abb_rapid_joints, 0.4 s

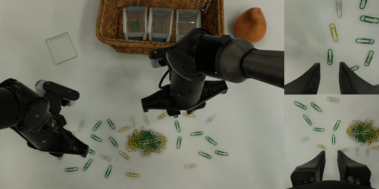R joints 42 111 -66 -3 51 30, 259 -81 75, -2 -2 -100, -21 98 -2, 22. L joints -32 96 -35 2 33 -13, 193 180 49, 0 0 -100, -40 -92 0, 23. Camera -8 -1 724, 43 0 -91, -2 -100 -1
T_ROB_R: MoveAbsJ [42.4,110.8,-66.1,-2.6,50.9,30.3], vmax, fine, tool0;
T_ROB_R: g_MoveTo 22.3;
T_ROB_L: MoveAbsJ [-32.4,95.6,-34.5,2.1,32.6,-12.9], vmax, fine, tool0;
T_ROB_L: g_MoveTo 22.7;

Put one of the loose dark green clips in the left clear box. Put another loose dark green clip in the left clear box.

T_ROB_R: MoveAbsJ [43.0,112.2,-63.4,-2.3,46.7,30.2], vmax, fine, tool0;
T_ROB_R: g_MoveTo 22.8;
T_ROB_L: g_MoveTo 23.2;
